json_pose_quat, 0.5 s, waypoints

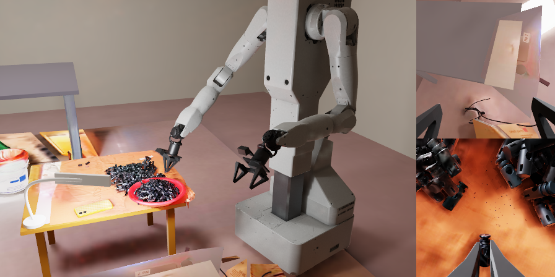R 526 -401 17, 42 6 -90, 13 -99 0, 10. L 589 293 237, 77 9 -63, 1 -99 -13, 89. Base. Camera 1453 1257 885, -55 -76 -34, -81 59 0
{"right": {"position": [0.526, -0.401, 0.017], "rotation": [0.015, -0.974, -0.062, -0.218], "gripper": 0.010}, "left": {"position": [0.589, 0.293, 0.237], "rotation": [0.062, -0.902, 0.026, -0.427], "gripper": 0.089}, "base": [0.000, 0.000, 0.000]}

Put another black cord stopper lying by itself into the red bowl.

{"right": {"position": [0.519, -0.395, 0.061], "rotation": [0.017, -0.974, -0.064, -0.216], "gripper": 0.002}}
